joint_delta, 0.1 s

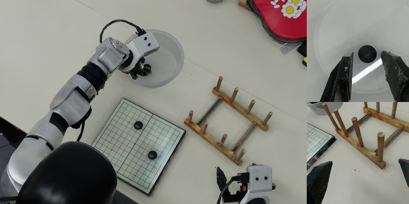R joints -6 -47 -12 -17 36 45 45, 296 -185 83, 61 64 -47, 64 -74 -19, 83. L joints -73 25 -23 65 -6 48 -42, 434 155 17, 44 -30 -85, -51 -86 4, 34. Camera -19 -158 1076, 33 21 -92, 53 -85 0

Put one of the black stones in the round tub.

L480496494522507484494502
